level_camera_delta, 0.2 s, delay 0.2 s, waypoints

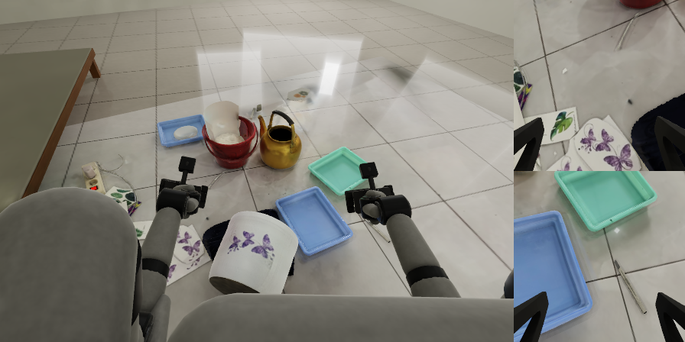R 356 640 504, 15 70 70, 98 -22 1, 89. L -215 636 515, -13 69 71, 98 21 -3, 89. Base. Camera 897, 1 72 69, 100 -2 0

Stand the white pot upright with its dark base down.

R500530500500500500500 L500530500500500500499 B500500500
